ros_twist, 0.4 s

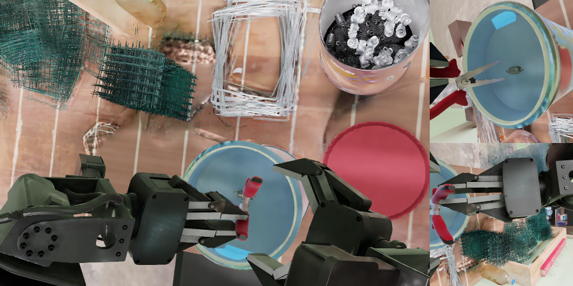R 230 -97 298, 13 83 -54, 99 -16 0, 91. L 209 -53 274, -3 -66 -75, 97 -19 13, 15. Camera 296 -152 703, 0 29 -96, 13 -95 -29

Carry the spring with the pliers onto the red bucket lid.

right_twist: {linear: {x: 0.002, y: 0.020, z: -0.019}, angular: {x: 0.00, y: 0.00, z: 0.00}}
right_gripper: {position: 0.091}
left_twist: {linear: {x: 0.001, y: 0.002, z: -0.028}, angular: {x: 0.00, y: 0.00, z: 0.00}}
left_gripper: {position: 0.000}
